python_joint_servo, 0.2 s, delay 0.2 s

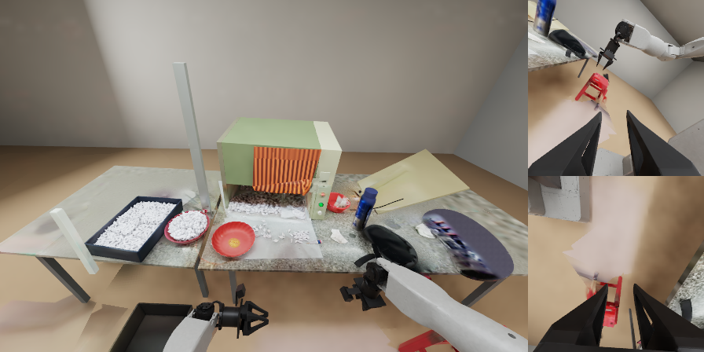R joints -26 -51 51 85 29 -18 71, 520 -333 106, -1 1 -100, 99 13 -1, 39. L joints 1 20 -19 -75 27 15 78, 443 49 152, 0 -100 -1, -82 0 58, 37. Torso joints -158. Base. Camera 152 60 912, 85 1 -53, 2 -100 2
right.servo_j([-0.457, -0.884, 0.890, 1.491, 0.503, -0.315, 1.243])
right.gripper.move(0.039)
left.servo_j([0.015, 0.346, -0.326, -1.308, 0.467, 0.255, 1.362])
left.gripper.move(0.037)
torso.move(-0.158)
base.move(0.000, 0.000, 0.000)

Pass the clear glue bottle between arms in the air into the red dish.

right.gripper.move(0.040)
left.gripper.move(0.038)
base.move(0.020, 0.005, 0.000)
